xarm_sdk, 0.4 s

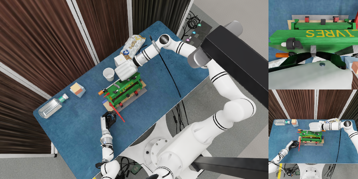R 488 -16 228, 4 0 -100, 2 100 0, 8, tips -9 84 126, -8 117 132, -15 88 81, -33 87 76, -52 92 73. L 385 143 112, 7 -100 0, 91 6 -41, 0, tips -8 90 131, -5 113 139, 6 89 89, 23 90 84, 42 97 82. Camera 139 207 1201, 26 -21 -94, -64 -77 0
right.set_servo_cartesian([488.1, -16.2, 227.7, -179.9, 2.3, 178.9])
right.set_gripper_position(67)
right.move_thumb(-9.5, 83.6, 126.0)
right.move_index(-7.8, 116.8, 131.6)
right.move_middle(-15.0, 88.0, 80.7)
right.move_ring(-32.9, 87.4, 75.9)
right.move_little(-51.9, 92.2, 72.7)
left.set_servo_cartesian([385.1, 143.5, 112.0, -90.7, 66.0, -176.8])
left.set_gripper_position(0)
left.move_thumb(-7.5, 89.6, 130.7)
left.move_index(-5.3, 112.6, 139.1)
left.move_middle(5.6, 89.0, 88.7)
left.move_ring(23.4, 90.3, 84.2)
left.move_little(41.9, 97.1, 81.7)

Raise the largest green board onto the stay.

right.set_servo_cartesian([487.9, -16.2, 227.6, -179.9, 2.2, 179.0])
right.set_gripper_position(0)
right.move_thumb(-9.5, 83.3, 126.1)
left.set_servo_cartesian([385.1, 142.2, 120.1, -89.1, 62.3, -174.4])
left.move_thumb(-7.5, 89.4, 130.8)
left.move_index(-5.3, 112.4, 139.0)
left.move_middle(5.6, 89.0, 88.8)
